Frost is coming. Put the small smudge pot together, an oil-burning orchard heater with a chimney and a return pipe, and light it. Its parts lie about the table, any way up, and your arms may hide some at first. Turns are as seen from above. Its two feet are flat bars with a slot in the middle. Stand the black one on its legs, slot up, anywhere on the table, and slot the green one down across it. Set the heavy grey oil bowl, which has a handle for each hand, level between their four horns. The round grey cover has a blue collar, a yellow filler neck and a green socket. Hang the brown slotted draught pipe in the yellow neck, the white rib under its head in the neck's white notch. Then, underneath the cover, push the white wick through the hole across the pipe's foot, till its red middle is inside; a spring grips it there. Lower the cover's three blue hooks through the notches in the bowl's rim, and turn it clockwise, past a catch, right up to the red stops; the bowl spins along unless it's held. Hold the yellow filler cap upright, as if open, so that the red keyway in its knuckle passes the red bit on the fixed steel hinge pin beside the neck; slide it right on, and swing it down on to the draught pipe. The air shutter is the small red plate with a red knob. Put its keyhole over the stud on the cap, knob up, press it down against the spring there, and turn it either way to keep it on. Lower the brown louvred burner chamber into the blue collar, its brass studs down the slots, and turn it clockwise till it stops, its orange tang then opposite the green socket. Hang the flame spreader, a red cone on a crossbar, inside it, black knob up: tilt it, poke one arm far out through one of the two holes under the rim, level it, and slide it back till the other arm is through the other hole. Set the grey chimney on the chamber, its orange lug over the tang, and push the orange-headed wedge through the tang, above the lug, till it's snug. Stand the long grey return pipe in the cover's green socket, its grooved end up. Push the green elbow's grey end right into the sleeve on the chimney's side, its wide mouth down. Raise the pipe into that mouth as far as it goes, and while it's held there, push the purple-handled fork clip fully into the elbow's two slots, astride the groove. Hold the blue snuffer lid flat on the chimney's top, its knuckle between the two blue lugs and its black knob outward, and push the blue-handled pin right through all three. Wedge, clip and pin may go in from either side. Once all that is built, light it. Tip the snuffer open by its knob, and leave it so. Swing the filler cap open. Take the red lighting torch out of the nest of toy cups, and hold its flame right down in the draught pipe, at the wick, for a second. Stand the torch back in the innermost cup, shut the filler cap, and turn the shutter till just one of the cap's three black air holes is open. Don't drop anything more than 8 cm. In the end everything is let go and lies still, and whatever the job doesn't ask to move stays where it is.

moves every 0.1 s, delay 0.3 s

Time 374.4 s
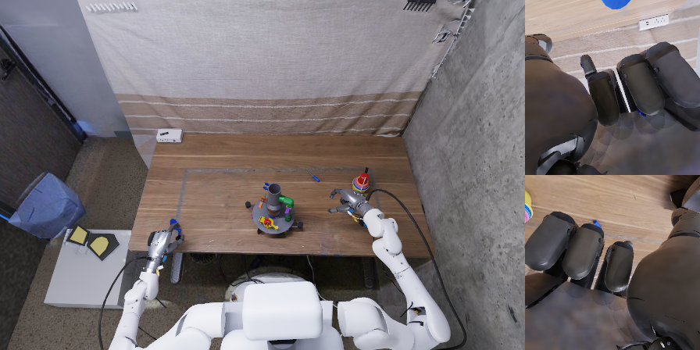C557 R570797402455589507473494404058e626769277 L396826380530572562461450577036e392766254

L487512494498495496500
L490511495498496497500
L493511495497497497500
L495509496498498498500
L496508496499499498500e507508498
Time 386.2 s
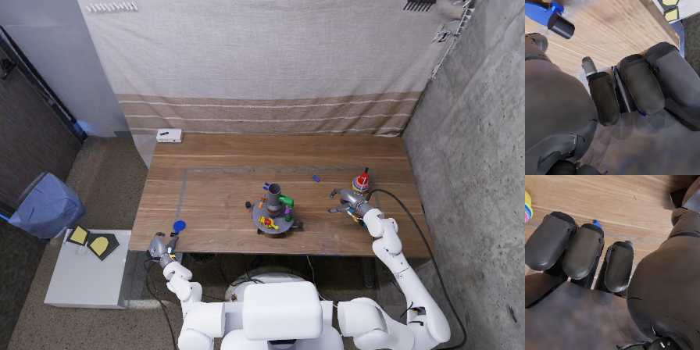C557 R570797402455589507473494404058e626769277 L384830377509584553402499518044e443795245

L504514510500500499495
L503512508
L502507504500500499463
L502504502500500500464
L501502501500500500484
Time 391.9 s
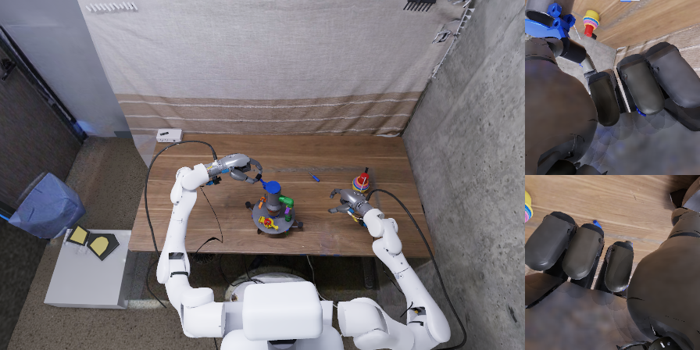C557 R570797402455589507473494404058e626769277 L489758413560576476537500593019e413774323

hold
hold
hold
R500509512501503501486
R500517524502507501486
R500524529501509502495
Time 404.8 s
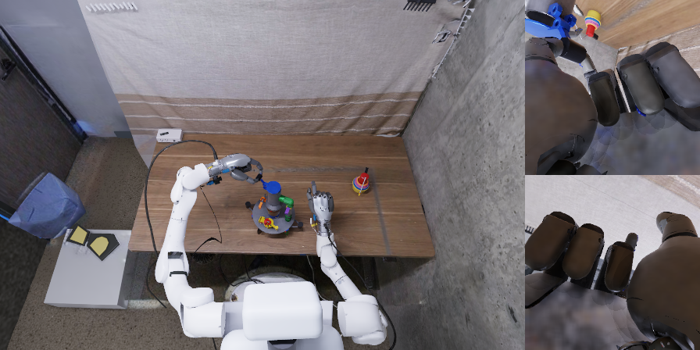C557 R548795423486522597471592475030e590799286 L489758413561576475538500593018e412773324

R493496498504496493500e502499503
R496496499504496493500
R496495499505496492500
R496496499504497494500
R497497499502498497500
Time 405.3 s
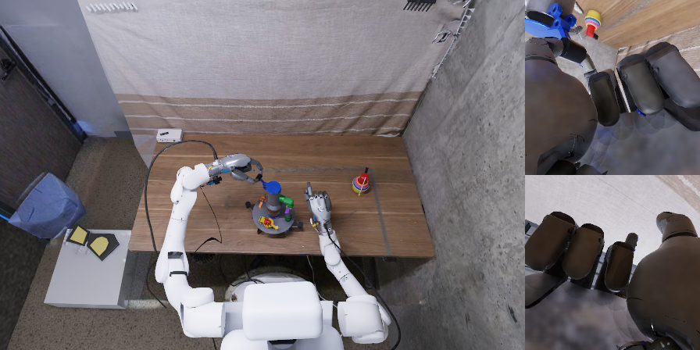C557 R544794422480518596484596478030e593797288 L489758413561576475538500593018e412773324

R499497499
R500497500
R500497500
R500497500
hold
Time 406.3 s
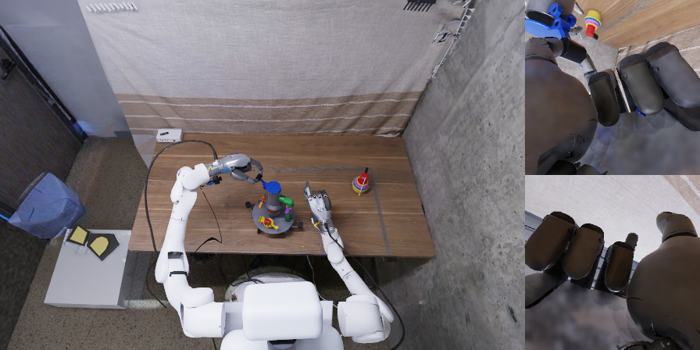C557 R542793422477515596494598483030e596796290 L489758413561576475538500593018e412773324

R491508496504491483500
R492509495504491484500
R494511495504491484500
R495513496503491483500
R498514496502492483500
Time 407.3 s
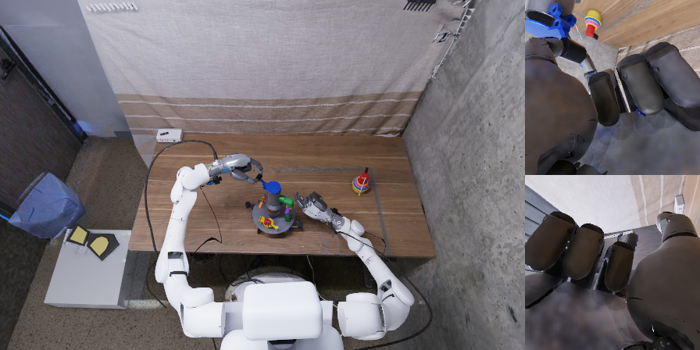C557 R536804416457523587553585504030e612783302 L489758413561576475538500593018e412773324

R512519496498494482500e518475511
R515518496498494482500e518473510
R516520494497494481500
R518521494496495482500
R522519495495496482500
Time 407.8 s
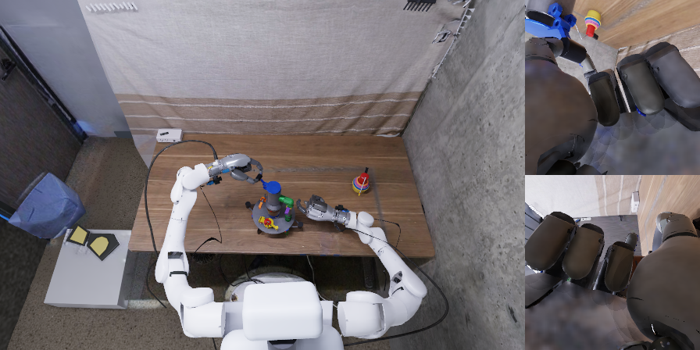C557 R541814414456538582577563511030e619772306 L489758413561576475538500593018e412773324

R525520496494497482500
R526519497494498483500
R527518497494499484500
R518511498496500489500e506485506
R517510499496500490500e505486506
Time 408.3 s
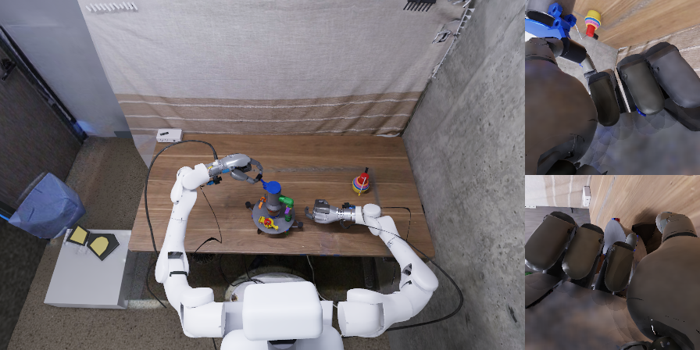C557 R553826411467558574593535514030e625762310 L489758413561576475538500593018e412773324

R519514497495499489500
R521514497495500489500
R512506499498501494500
R509505500498500496500
R509507499497500495500
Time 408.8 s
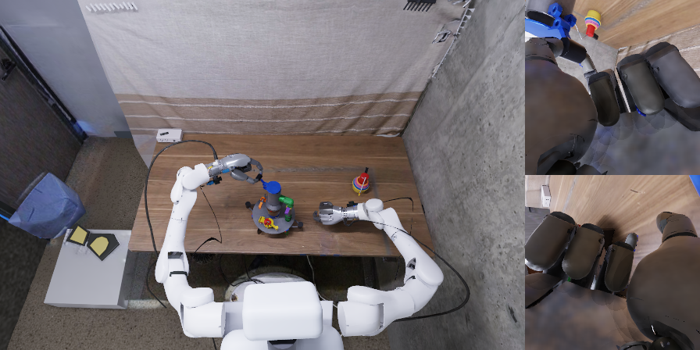C557 R564834410481570569598515512030e627756312 L489758413561576475538500593018e412773324

R510506500497501495500
R507504500498500496500
R505504500499500497500
R503504499499500498500
R504504499498500497500e501494505
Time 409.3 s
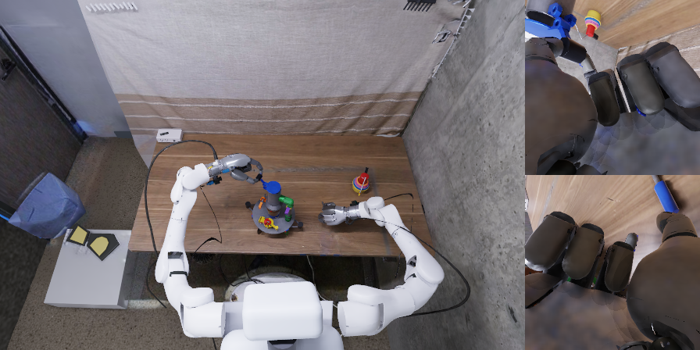C557 R571837410489574566599505511030e627755314 L489758413561576475538500593018e412773324

R504504500498500497500e501493505
R505503500499500497500
R503503499
R502501499
hold
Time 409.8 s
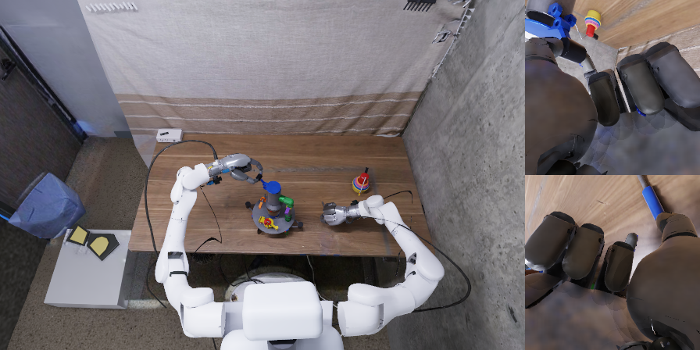C557 R573839410493576564599500511030e627753316 L489758413561576475538500593018e412773324

hold
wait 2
R498508506500496500500
R498516513500493500500
R497518515499495501496
R499515513499497501500
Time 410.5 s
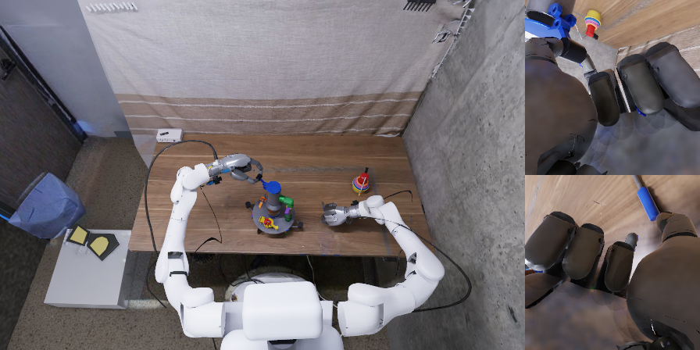C557 R574840410493577564599499512030e626753317 L489758413561576475538500593018e412773324

R500511511e490496518
R500510508
R499507503500499499473
R498503500500499500473
R498501501500500500493
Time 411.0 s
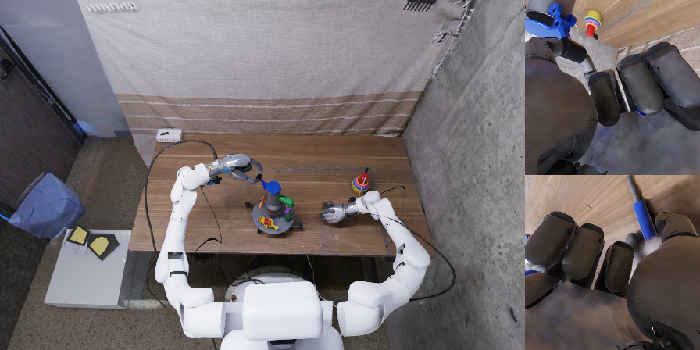C557 R573847416488577563598500519029e620756325 L489758413561576475538500593018e412773324

R499501500500500500493
R499500500500500500493
R499493500
R499485500
R500480501
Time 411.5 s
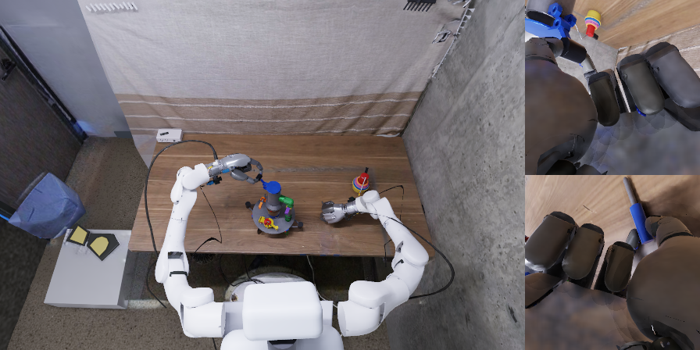C557 R573848416488577563598499520011e619755327 L489758413561576475538500593018e412773324

R500479502
R500487502e505488501
R500494502e502491503
hold
hold
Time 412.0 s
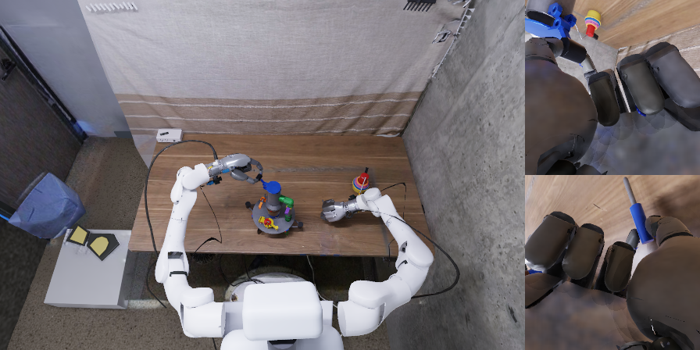C557 R573841416488577563598500520011e621752326 L489758413561576475538500593018e412773324

hold
R500498502
hold
hold
hold
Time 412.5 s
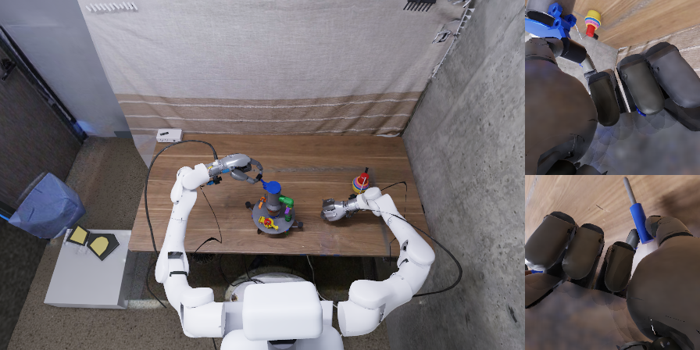C557 R573841416488577563598499520011e622750326 L489758413561576475538500593018e412773324

hold
R492479498500501501493
R483458497
R477445499501501501493
R476444499
R478446498501501500493
R478446498501502501493
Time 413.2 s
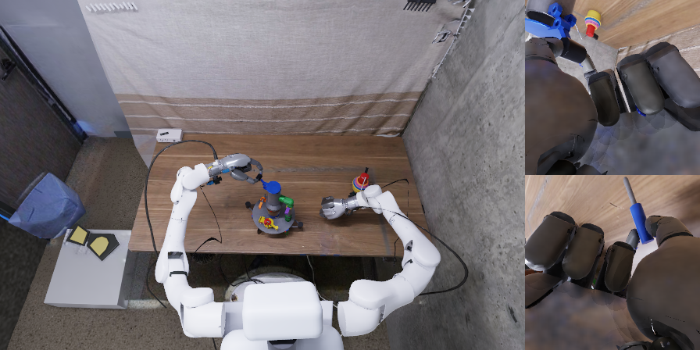C557 R569831415489577562598501517011e624746324 L489758413561576475538500593018e412773324

R478445498
R480446498502501500493
R480445499502502500493e502479502
R480446498e501480505
R481446498501501500493
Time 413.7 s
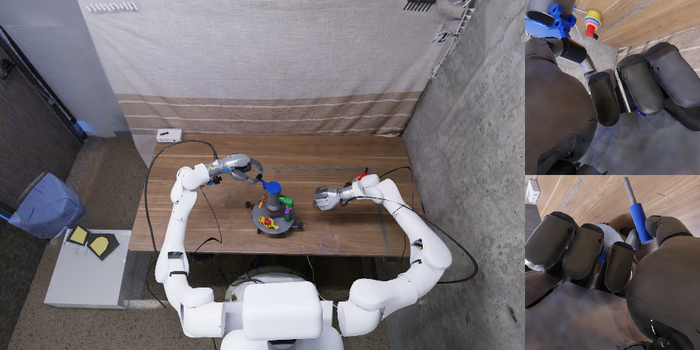C557 R558805413489577563599503514011e627738323 L489758413561576475538500593018e412773324

R479447498501502501493
R479445499
R480446499502501500493
R480445499502502501493
R481446500
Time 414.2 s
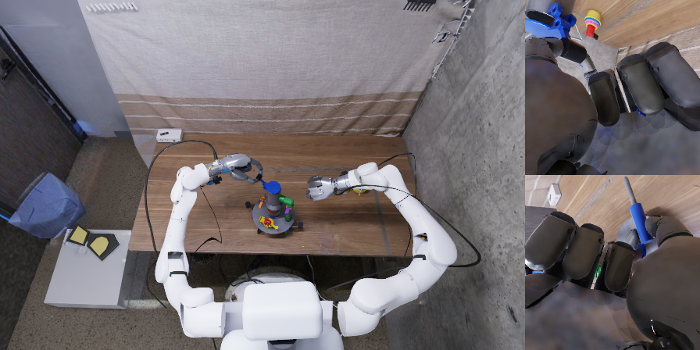C557 R548778411491577563599504510011e627729326 L489758413561576475538500593018e412773324

R479447500502502500493
R476448499502503501493e491466510
R471455496501504501493e492465507
R466462494501505501493
R465476493501505501493
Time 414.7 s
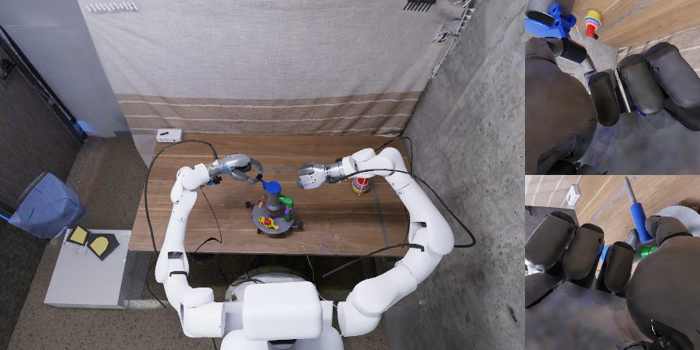C557 R536752408491576564600506507011e622719333 L489758413561576475538500593018e412773324

R467485493501505501493
R467489492501504501493
R480494495
R479497494500503501493
R471498492500506502493
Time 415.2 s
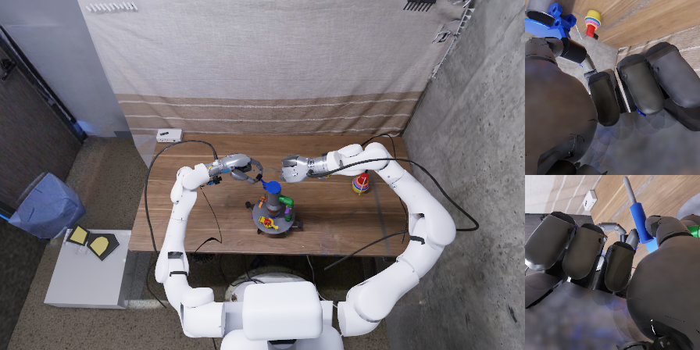C557 R519737405494576565599510497011e618709336 L489758413561576475538500593018e412773324

R463497487501505502493
R465505485501505502493
R466512485500506503493
R467517483500506503493
R473524483500505502493
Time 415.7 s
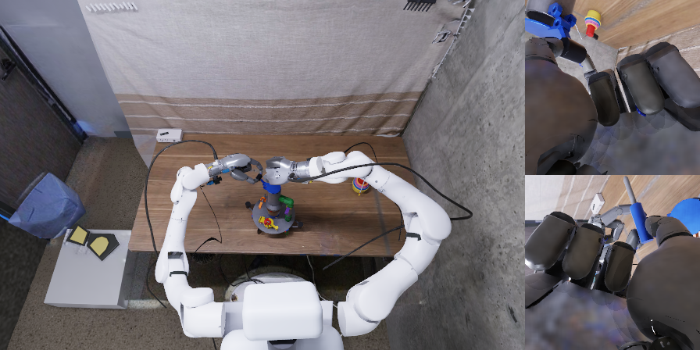C557 R505734401498575566598514488011e615707339 L489758413561576475538500593018e412773324

R478531484500505502493
R481534484499506503493
R485537483499505503493
R490538484500504502493
R493537486499503502493
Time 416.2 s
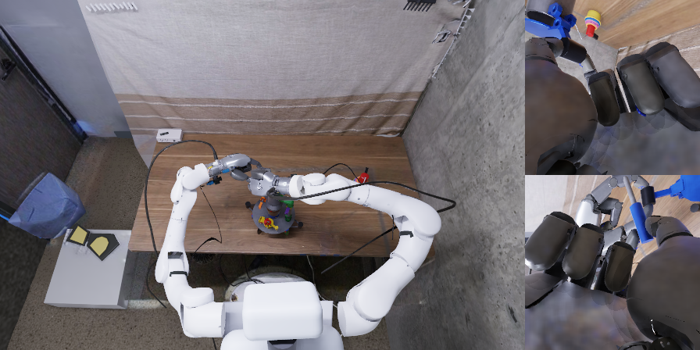C557 R492744396502574567595519475011e612713343 L489758413561576475538500593018e412773324

R494525489
R496521492499502501493
R497518495500503501493
R496520491499502501493
R497516493
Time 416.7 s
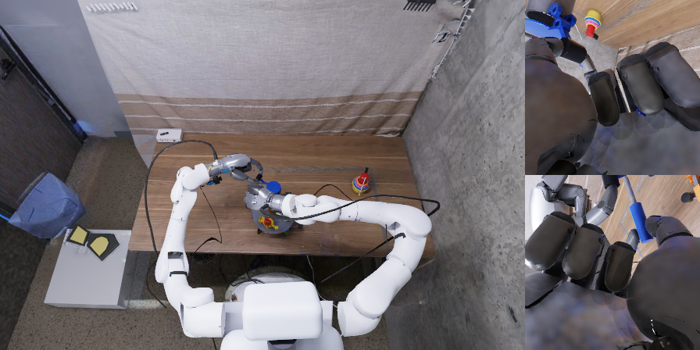C557 R489758391504574567592523469011e611724344 L489758413561576475538500593018e412773324

R497513494
R498510495499501501493
R498509496
R498509496
R498508496500500500493
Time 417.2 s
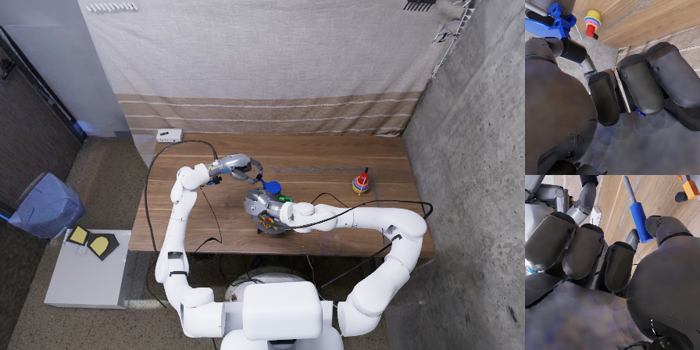C557 R488766389506574567591524465011e611729344 L489758413561576475538500593018e412773324

R498507496500501501493
R498505497
R498503497
R498500499
R498500499
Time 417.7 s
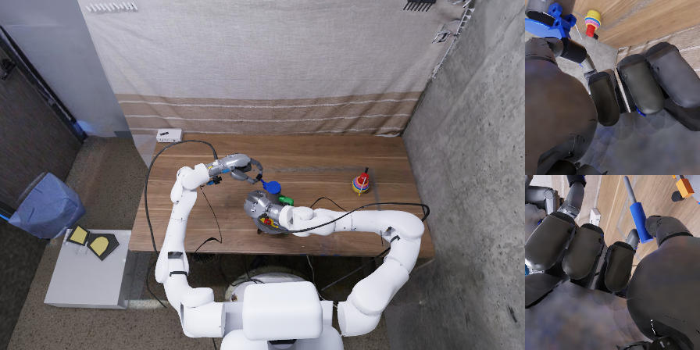C557 R488769388506575566590525463011e610733344 L489758413561576475538500593018e412773324

hold
hold
hold
Re499508500
hold
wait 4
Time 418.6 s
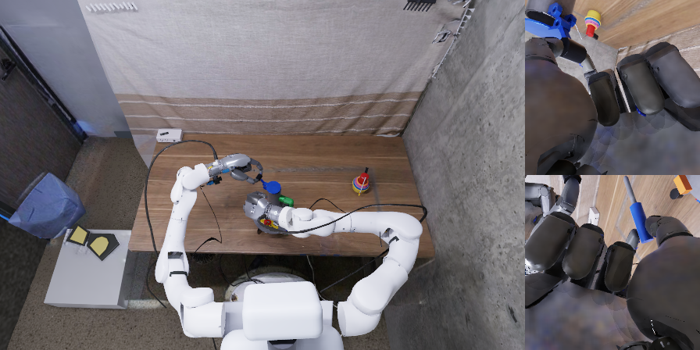C557 R487770387506575566590525464011e610735344 L489758413561576475538500593018e412773324

hold
hold
hold
hold
L502499498503495499490
L503498495507491498490
